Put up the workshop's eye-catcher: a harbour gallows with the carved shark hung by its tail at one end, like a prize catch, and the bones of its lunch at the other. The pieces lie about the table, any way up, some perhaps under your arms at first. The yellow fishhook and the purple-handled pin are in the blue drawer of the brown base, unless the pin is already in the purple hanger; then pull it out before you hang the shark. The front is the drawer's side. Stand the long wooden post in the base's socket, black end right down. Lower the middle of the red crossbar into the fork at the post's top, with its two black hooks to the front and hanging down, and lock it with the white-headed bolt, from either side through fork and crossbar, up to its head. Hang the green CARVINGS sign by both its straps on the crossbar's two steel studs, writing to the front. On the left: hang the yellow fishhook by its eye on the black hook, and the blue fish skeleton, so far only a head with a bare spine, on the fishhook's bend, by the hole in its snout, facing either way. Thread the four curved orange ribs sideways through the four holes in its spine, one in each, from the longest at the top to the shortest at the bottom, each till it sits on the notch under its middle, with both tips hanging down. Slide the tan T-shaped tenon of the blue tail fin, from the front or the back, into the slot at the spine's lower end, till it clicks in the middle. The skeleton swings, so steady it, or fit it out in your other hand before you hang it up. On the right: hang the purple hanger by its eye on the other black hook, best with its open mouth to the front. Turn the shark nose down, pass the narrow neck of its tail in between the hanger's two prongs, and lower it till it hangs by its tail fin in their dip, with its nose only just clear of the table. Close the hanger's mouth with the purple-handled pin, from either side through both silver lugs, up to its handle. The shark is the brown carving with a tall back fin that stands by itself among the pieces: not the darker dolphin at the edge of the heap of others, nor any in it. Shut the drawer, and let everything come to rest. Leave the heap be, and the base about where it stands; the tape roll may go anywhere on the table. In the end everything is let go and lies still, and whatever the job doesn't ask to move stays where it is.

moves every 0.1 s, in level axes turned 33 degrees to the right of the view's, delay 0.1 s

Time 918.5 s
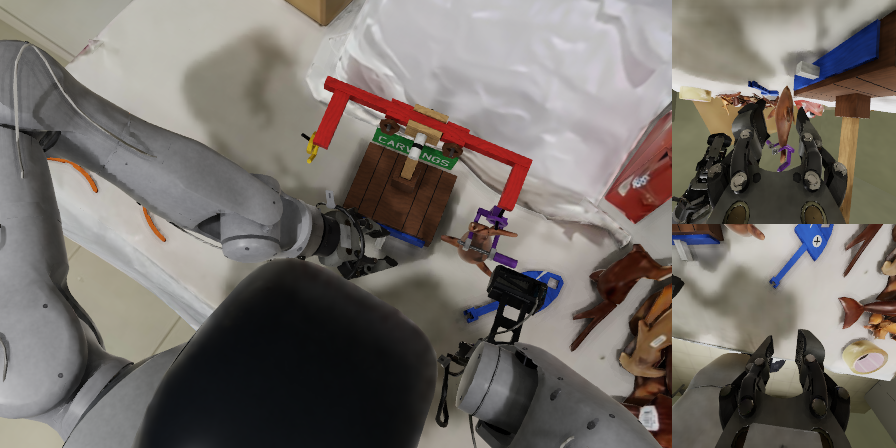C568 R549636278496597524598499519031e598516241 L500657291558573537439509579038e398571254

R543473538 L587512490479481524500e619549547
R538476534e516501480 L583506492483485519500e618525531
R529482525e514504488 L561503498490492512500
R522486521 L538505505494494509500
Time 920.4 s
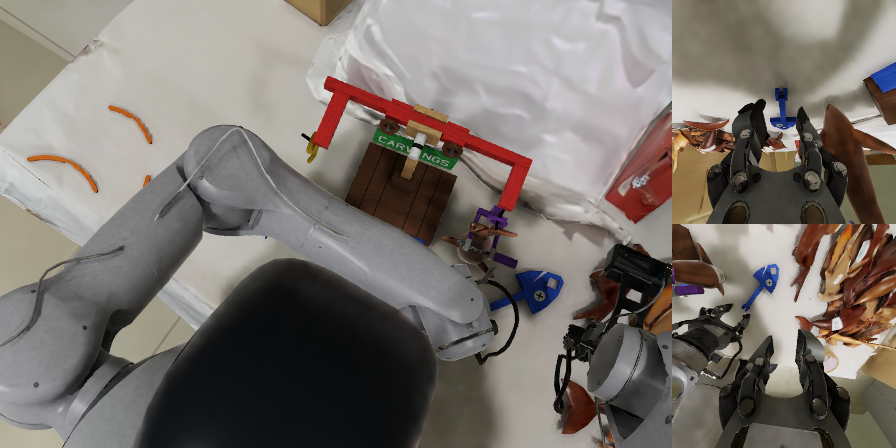C568 R570623296496597526599500516031e607514227 L537666290515596522418500558038e449590269

L504524502e506528486
L503516502e503527486
L503511497
L503504498499500499462
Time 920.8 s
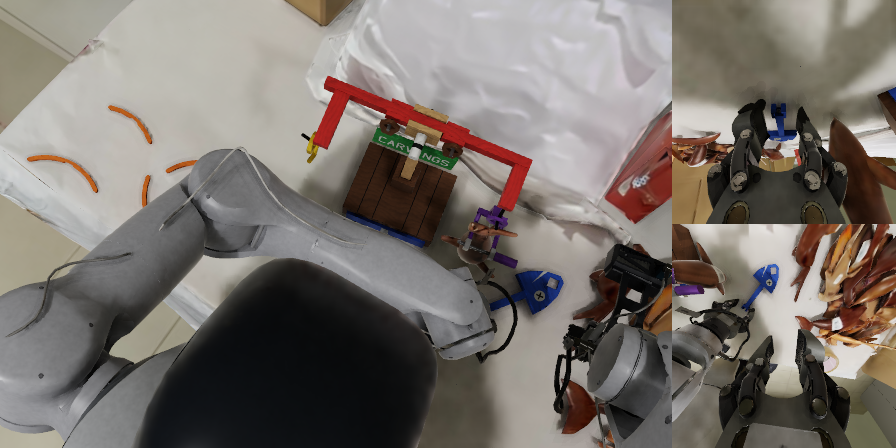C568 R570623296496597526599500516031e607514227 L537674292515596523418499557038e451599265

L502501499500500500462
L502500500500500500476
L501500500500500500481
L501500500500500500481
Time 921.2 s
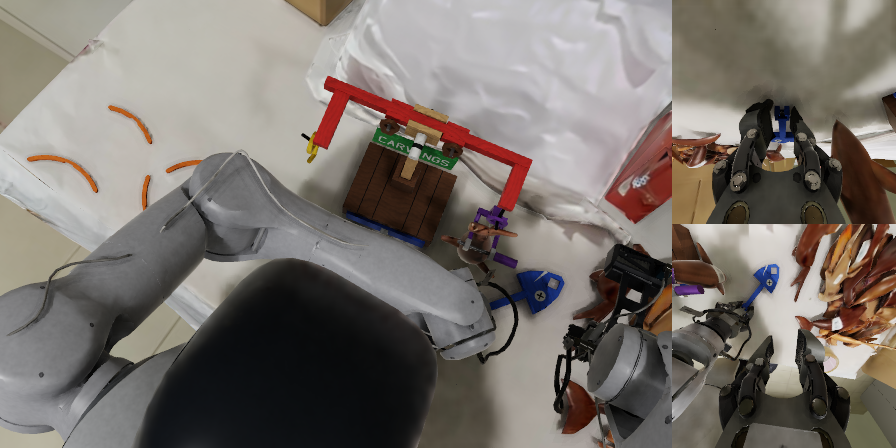C568 R570623296496597526599500516031e607515227 L538675292515596522418499557020e452599264

L501500499500500500481
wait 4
R495500493497496508506 L500487499500502500490
R490499486493492517506 L498474498501504499490
R490497483491492523500 L488464496506515498490e471490507
R489496482490491526500 L478462492510526498490e455488506
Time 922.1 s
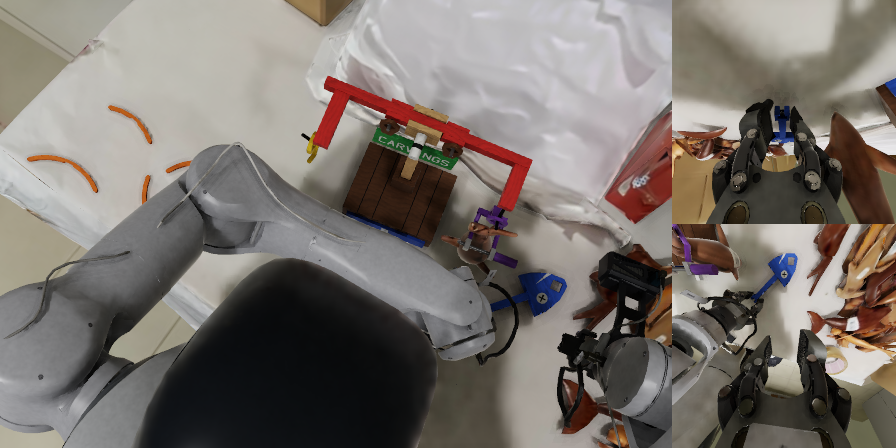C568 R566623291478596516595517524036e613519225 L537668290517596523422499562020e448596266

R487496479488490529500 L471461487511531498490
R487496478487489531500e534547498 L467459486513534498490
R487498478487490530500e529549503 L463454484512530498490
R486498479488490530500 L460450482510525498490
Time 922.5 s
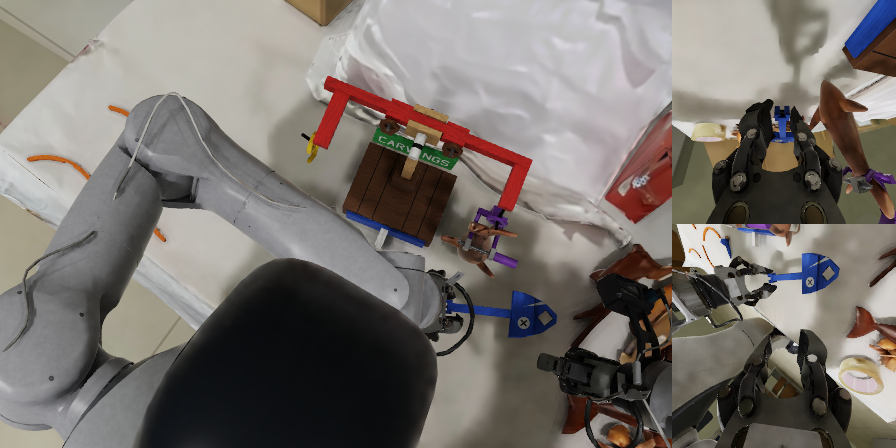C568 R560621281440579492574559533036e625533223 L525652284531591526457489590020e427588267

R489499482490491525500 L464446482508519498490
R492501485490493521500 L467445482506514498490
R492500487492494517500 L490462488509522498490
R494502489493495515500 L510480495512530498490
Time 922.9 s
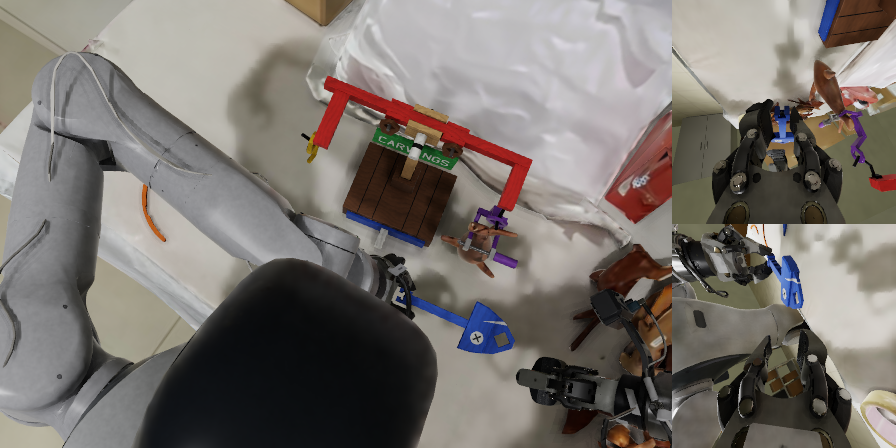C568 R555619273419551472543585531036e630546227 L512632276541588525486479597020e408577262

R496501494496497508500 L518495498510527498490e500502500
R500503499 L518502501509522498490e504506501
L518505500506518498490
L515505500505516499490
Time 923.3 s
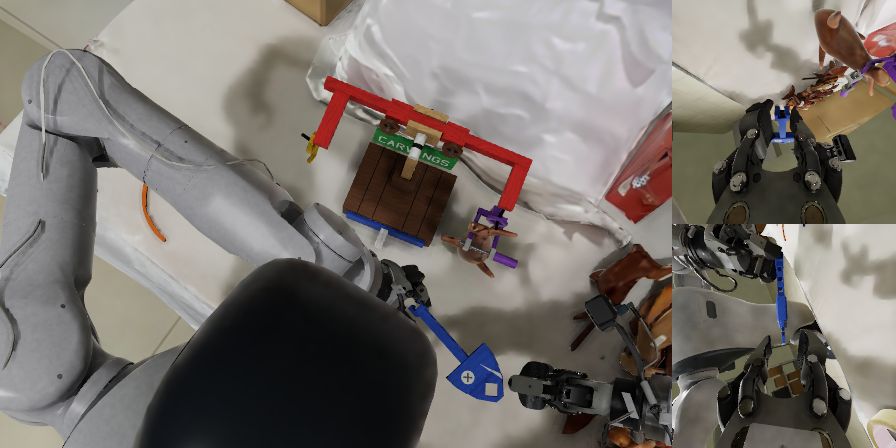C568 R554619270415541467533590528036e630549230 L519630275552583519521465591020e406576262

L508503501503508500490
L502502501
hold
hold
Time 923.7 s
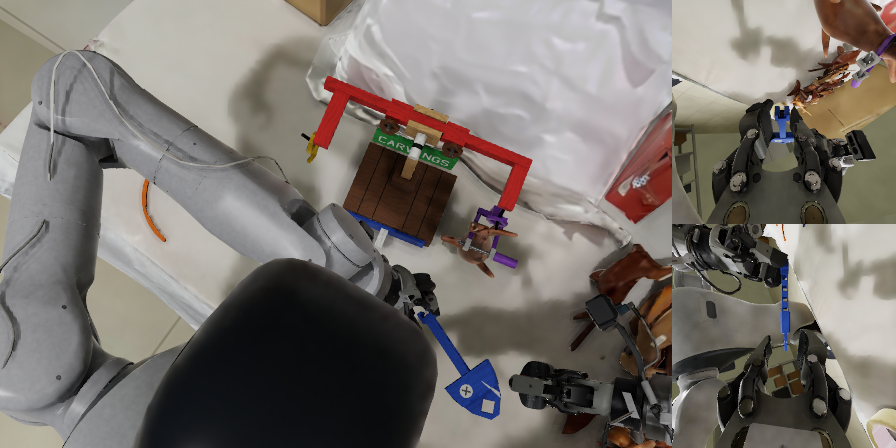C568 R554619270415541467533590528036e630549230 L522631275555582517531462587020e408577263

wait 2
R492504497499501501500
R484509494
R481510490500500501500
R480509490500500501500e501507502
R484506492e502508501
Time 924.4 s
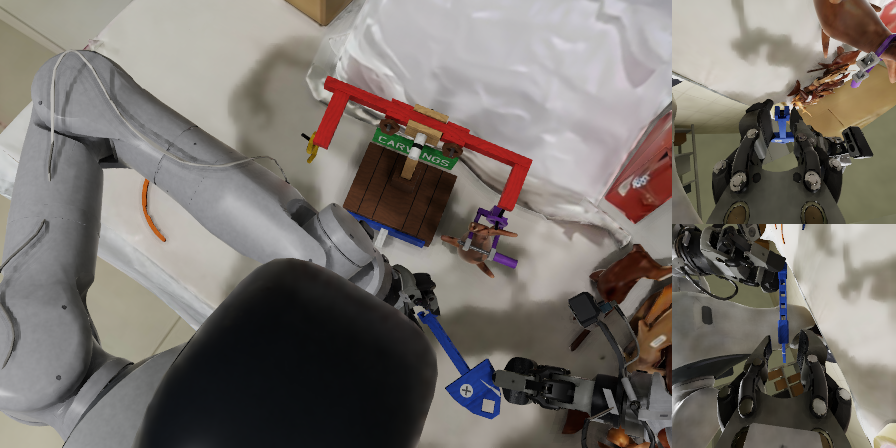C568 R549623269414541469533590528036e629550232 L522631275555582517531462587020e408577263

R488504494
R494502497500500501464
R498500498500500501464
R499499499500500501477
